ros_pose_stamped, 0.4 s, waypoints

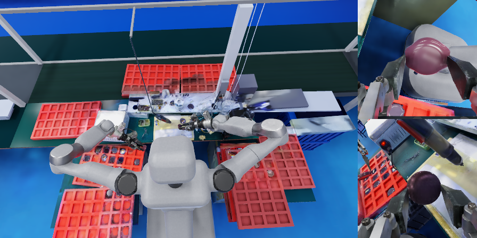R 432 -42 314, 17 83 -53, 79 -44 -43, 43. L 307 244 256, -25 -68 -69, -89 -13 44, 51. Camera -148 -28 1544, 46 0 -89, -3 -100 -2
right_pose: {position: {x: 0.4320, y: -0.0416, z: 0.3139}, orientation: {x: -0.799, y: -0.354, z: -0.283, w: 0.396}}
right_gripper: {position: 0.0426}
left_pose: {position: {x: 0.3073, y: 0.2438, z: 0.2562}, orientation: {x: 0.742, y: -0.542, z: 0.110, w: 0.379}}
left_gripper: {position: 0.0506}

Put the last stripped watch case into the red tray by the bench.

right_pose: {position: {x: 0.4836, y: -0.0669, z: 0.2635}, orientation: {x: -0.867, y: -0.397, z: -0.202, w: 0.224}}
right_gripper: {position: 0.0285}
left_pose: {position: {x: 0.2897, y: 0.3260, z: 0.1644}, orientation: {x: 0.702, y: -0.684, z: 0.057, w: 0.188}}
left_gripper: {position: 0.0298}
